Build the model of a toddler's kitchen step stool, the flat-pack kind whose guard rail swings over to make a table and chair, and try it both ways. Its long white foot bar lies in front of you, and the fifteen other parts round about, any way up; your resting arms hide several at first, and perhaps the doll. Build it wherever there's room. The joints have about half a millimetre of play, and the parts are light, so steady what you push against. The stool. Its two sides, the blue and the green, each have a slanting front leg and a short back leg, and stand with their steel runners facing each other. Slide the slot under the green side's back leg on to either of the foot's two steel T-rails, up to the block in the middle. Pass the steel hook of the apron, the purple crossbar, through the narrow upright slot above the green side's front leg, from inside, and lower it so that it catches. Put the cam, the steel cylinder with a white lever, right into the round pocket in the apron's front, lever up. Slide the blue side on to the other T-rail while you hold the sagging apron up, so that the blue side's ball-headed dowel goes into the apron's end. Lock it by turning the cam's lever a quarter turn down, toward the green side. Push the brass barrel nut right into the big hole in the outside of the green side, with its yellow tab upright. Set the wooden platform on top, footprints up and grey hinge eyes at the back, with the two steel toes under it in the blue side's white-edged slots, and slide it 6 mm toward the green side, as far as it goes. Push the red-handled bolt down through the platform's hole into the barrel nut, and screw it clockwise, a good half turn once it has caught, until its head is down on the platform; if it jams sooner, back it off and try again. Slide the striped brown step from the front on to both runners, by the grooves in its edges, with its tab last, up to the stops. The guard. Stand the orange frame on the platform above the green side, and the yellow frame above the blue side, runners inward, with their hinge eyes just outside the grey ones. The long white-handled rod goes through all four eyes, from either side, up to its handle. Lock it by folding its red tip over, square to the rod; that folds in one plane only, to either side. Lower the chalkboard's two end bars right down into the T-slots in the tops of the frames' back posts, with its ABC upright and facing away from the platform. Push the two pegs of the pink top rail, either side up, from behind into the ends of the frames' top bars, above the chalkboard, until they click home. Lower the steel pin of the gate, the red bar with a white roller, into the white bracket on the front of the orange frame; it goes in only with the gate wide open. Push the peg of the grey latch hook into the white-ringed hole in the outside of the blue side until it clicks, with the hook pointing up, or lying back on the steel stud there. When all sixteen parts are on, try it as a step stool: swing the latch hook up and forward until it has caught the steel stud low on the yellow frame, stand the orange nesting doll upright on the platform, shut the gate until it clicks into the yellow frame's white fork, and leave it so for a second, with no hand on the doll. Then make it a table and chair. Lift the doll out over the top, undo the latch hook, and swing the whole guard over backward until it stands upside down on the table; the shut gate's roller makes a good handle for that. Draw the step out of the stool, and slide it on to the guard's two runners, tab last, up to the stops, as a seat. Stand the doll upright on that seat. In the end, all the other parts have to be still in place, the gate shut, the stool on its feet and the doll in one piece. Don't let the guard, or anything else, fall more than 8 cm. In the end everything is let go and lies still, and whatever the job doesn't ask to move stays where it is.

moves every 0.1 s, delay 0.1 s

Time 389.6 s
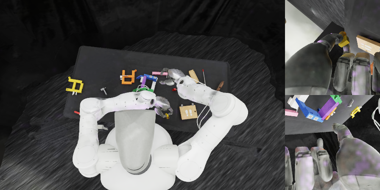C572 R528771368442581510483500401041e584678296 L538794310530579446582507557008e425741308

R496507505500501503500 L501498499497498499494
R495510506501502504500 L502497499496497499494
R494511506501502504500 L502497499496497499494
R494511506500502504500 L501496499496498499494
